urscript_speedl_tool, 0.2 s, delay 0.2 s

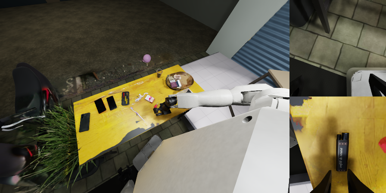R 164 756 272, -13 99 -4, -28 0 96, 22. L -217 1199 -215, -42 82 40, 70 1 71, 89. Base. Head -45 60. Camera 825, 0 86 50, 100 -1 0

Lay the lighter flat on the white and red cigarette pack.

speedl(in_tool([-0.003, -0.001, 0.022, 0.01, 0.00, 0.00]), a=5) # right
rq_move(193) # right
speedl(in_tool([0.000, 0.000, 0.000, 0.00, 0.00, 0.00]), a=5) # left
rq_move(2) # left
set_base([0.000, 0.000, 0.00])
set_head([0.00, 0.00])
